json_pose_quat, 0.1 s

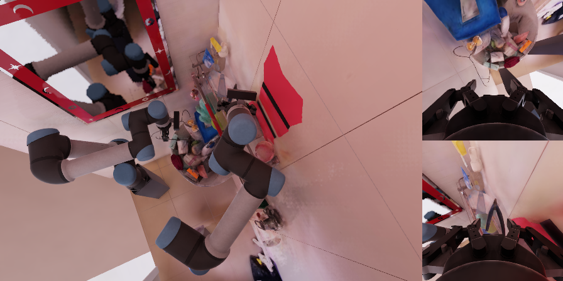R 545 63 702, 45 45 -77, 66 -75 -6, 65. L 326 300 312, -2 1 -100, -67 -74 0, 85. Camera 214 -149 1527, 19 20 -96, 72 -69 0
{"right": {"position": [0.545, 0.063, 0.702], "rotation": [0.142, -0.885, -0.322, -0.305], "gripper": 0.065}, "left": {"position": [0.326, 0.300, 0.312], "rotation": [0.003, -0.934, 0.358, 0.011], "gripper": 0.085}}

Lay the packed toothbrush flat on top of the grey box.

{"right": {"position": [0.529, 0.060, 0.716], "rotation": [0.142, -0.886, -0.322, -0.302]}}
